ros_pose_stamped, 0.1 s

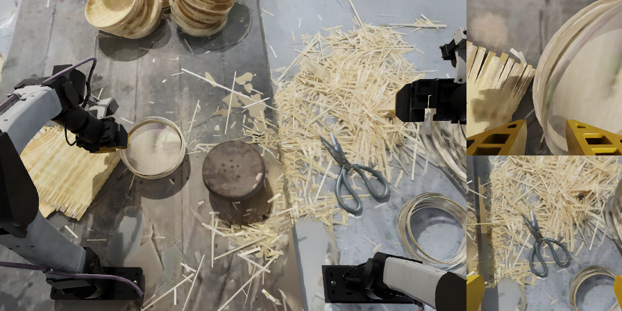R 279 -350 321, 49 1 -87, 1 -100 -1, 94. L 321 294 70, 1 -30 -95, 8 -95 30, 27. Camera -23 -14 801, 40 2 -92, 0 -100 -2
right_pose: {position: {x: 0.2788, y: -0.3504, z: 0.3209}, orientation: {x: -0.968, y: -0.001, z: -0.252, w: 0.006}}
right_gripper: {position: 0.0940}
left_pose: {position: {x: 0.3215, y: 0.2944, z: 0.0704}, orientation: {x: 0.988, y: 0.039, z: -0.003, w: 0.151}}
left_gripper: {position: 0.0270}

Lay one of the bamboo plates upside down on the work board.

left_pose: {position: {x: 0.3213, y: 0.2941, z: 0.0704}, orientation: {x: 0.988, y: 0.039, z: -0.003, w: 0.152}}
left_gripper: {position: 0.0230}
